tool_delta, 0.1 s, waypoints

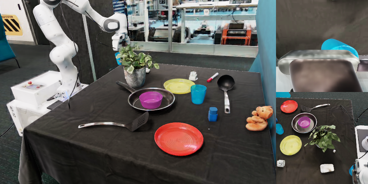R -147 421 1462, -5 99 -10, -43 -11 -89, 4. Camera 533, -3 46 89, 100 7 0

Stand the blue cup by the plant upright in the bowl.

R506502493500501500496
